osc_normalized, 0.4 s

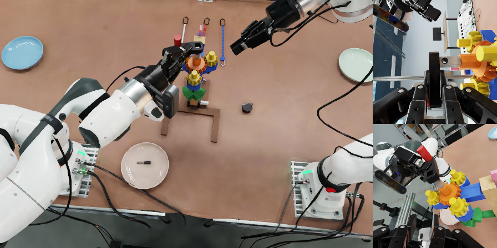R 218 -86 535, -43 74 -52, 80 5 -60, 31. L 203 50 530, 81 -59 -4, -3 3 -100, 17. Camera -283 21 1153, 39 2 -92, 8 -100 1

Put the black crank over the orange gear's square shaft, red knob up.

[0.000, 0.000, 0.000, 0.000, 0.000, 0.000, 0.31, -0.001, 0.003, -0.069, 0.000, 0.000, 0.000, 1.00]
